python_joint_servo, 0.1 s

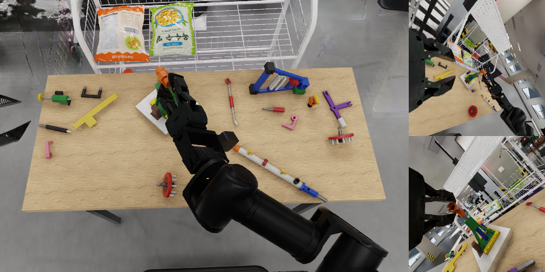R joints 157 -168 -125 -103 -161 -45 10, 584 88 192, 92 36 -17, -36 60 -72, 27. L joints 10 67 3 -78 35 -28 -60, 475 400 242, 55 -74 -38, -81 -37 -46, 44. Camera 157 10 846, 38 -2 -92, -3 -100 0
right.servo_j([2.743, -2.940, -2.178, -1.798, -2.819, -0.782, 0.178])
right.gripper.move(0.027)
left.servo_j([0.167, 1.162, 0.061, -1.362, 0.603, -0.494, -1.043])
left.gripper.move(0.044)

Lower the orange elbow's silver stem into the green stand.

right.servo_j([2.753, -2.940, -2.177, -1.778, -2.821, -0.763, 0.191])
right.gripper.move(0.000)
